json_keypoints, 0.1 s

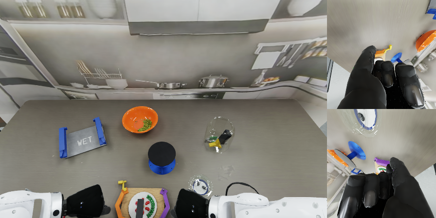R 290 -90 54, -1 1 -100, -48 -88 -1, 0, tips -8 -142 170, -12 -157 166, -13 -137 112, 1 -131 102, 13 -132 90. L 290 185 53, -2 1 -100, 47 -88 -2, 0, tips 18 145 174, 6 156 172, 2 139 117, 13 138 106, 27 128 86. Camera 118 -33 696, 71 2 -70, 2 -100 -1
{"right": {"points": [291.4, -91.2, 173.7, 295.2, -81.1, 53.8, 285.5, -98.6, 53.7], "thumb": [-8.4, -142.3, 169.7], "index": [-12.5, -157.1, 165.5], "middle": [-13.0, -136.7, 112.2], "ring": [1.4, -130.9, 102.3], "little": [12.8, -132.0, 90.2]}, "left": {"points": [293.3, 184.0, 173.4, 295.2, 176.1, 53.2, 285.8, 193.8, 53.6], "thumb": [18.5, 144.7, 173.5], "index": [6.3, 156.4, 172.1], "middle": [2.1, 139.2, 117.1], "ring": [13.1, 137.9, 106.5], "little": [26.8, 128.3, 86.4]}}

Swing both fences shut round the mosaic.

{"right": {"points": [291.6, -91.2, 173.8, 295.3, -81.0, 53.9, 285.7, -98.6, 53.8], "index": [-12.8, -158.0, 166.2], "ring": [1.5, -130.9, 102.4]}, "left": {"points": [292.4, 180.5, 174.2, 294.9, 172.9, 54.0, 285.7, 190.6, 54.4], "thumb": [18.2, 144.6, 173.7]}}
